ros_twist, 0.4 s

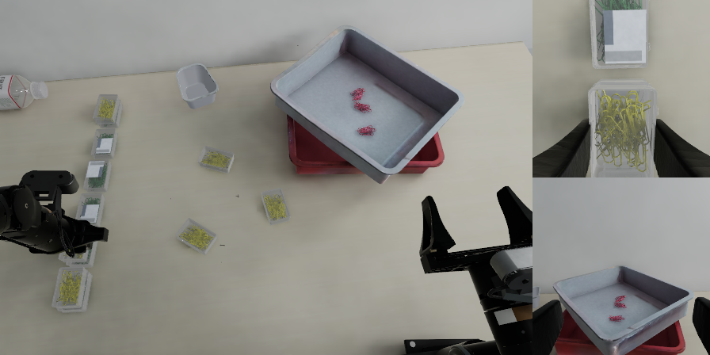R 189 -295 259, 100 3 3, 3 -100 0, 100. L 279 305 48, 17 -1 -99, -11 -99 -1, 41. Camera -3 -4 721, 49 -6 -87, -11 -99 1

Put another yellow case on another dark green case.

right_twist: {linear: {x: 0.000, y: 0.000, z: 0.000}, angular: {x: 0.00, y: 0.00, z: 0.00}}
right_gripper: {position: 0.100}
left_twist: {linear: {x: -0.001, y: 0.000, z: -0.001}, angular: {x: 0.00, y: 0.00, z: 0.01}}
left_gripper: {position: 0.062}
